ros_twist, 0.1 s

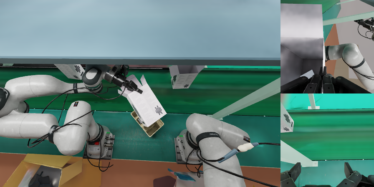R 134 -687 408, 51 -3 -86, -2 -100 2, 89. L 226 29 309, -38 -88 -29, -24 -21 95, 3. Camera -100 -7 901, 47 5 -88, 5 -100 -4

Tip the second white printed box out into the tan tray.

right_twist: {linear: {x: 0.000, y: 0.000, z: 0.000}, angular: {x: 0.00, y: 0.00, z: 0.00}}
right_gripper: {position: 0.089}
left_twist: {linear: {x: -0.100, y: -0.091, z: -0.026}, angular: {x: 0.01, y: 0.36, z: -0.10}}
left_gripper: {position: 0.000}
